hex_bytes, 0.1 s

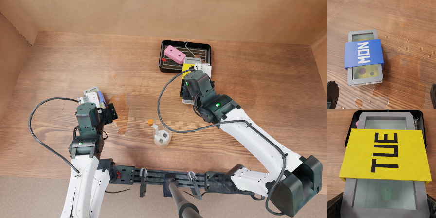R 126 634 357, -1 64 77, 100 6 -3, 70. L -251 707 283, -19 61 77, 96 -4 26, 94. Camera 858, 1 93 37, 100 -1 0

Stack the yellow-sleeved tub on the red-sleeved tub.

7F68038087F87F27FEAE67FD7FD804800800800000
